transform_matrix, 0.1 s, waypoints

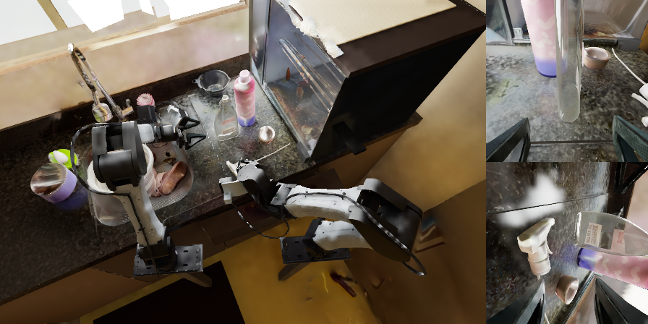R 254 -24 96, 81 28 -51, 47 20 86, 45. L 434 125 89, 29 -91 -28, -95 -32 6, 71. Camera -143 -5 833, 50 -2 -87, -8 -100 -2
right matrix: -0.347 0.474 0.809 0.254 0.938 0.200 0.284 -0.024 -0.027 0.857 -0.514 0.096; gripper: 0.045
left matrix: 0.144 -0.945 0.293 0.434 -0.248 -0.322 -0.914 0.125 0.958 0.059 -0.281 0.089; gripper: 0.071

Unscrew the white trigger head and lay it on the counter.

right matrix: -0.339 0.478 0.810 0.255 0.941 0.184 0.284 -0.024 -0.013 0.859 -0.512 0.106
left matrix: 0.087 -0.955 0.284 0.430 -0.234 -0.297 -0.926 0.126 0.968 0.014 -0.250 0.113; gripper: 0.072
